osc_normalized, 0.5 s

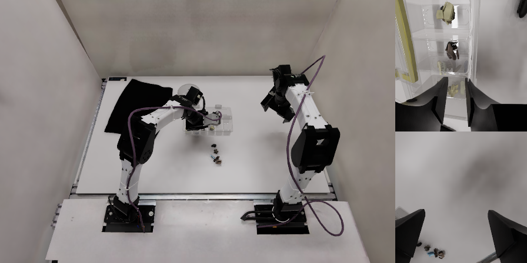R 388 -316 166, 29 -29 -91, -70 -71 1, 86. L 397 34 55, 17 -42 -89, -98 3 -20, 25. Camera -183 23 954, 52 1 -85, 0 -100 -1

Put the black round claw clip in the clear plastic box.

[0.000, 0.000, 0.000, 0.000, 0.000, 0.000, -0.99, -0.248, -0.239, 0.292, 0.036, 0.148, -0.100, 0.28]
